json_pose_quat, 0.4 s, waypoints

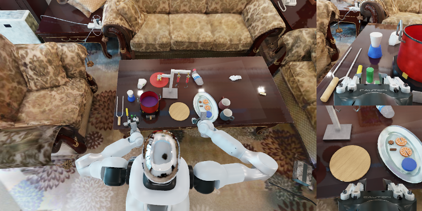R 478 -272 190, 58 0 -82, 0 -100 0, 39. L 496 257 120, 82 29 -50, 34 -94 0, 39. Camera -91 8 1405, 48 2 -87, 6 -100 1
{"right": {"position": [0.478, -0.272, 0.190], "rotation": [0.000, -0.953, 0.000, -0.303], "gripper": 0.039}, "left": {"position": [0.496, 0.257, 0.120], "rotation": [0.084, -0.852, -0.149, -0.494], "gripper": 0.039}}

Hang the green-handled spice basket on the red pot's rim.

{"right": {"position": [0.479, -0.273, 0.190], "rotation": [0.001, -0.953, 0.000, -0.304], "gripper": 0.040}, "left": {"position": [0.502, 0.261, 0.116], "rotation": [0.086, -0.854, -0.144, -0.493], "gripper": 0.000}}
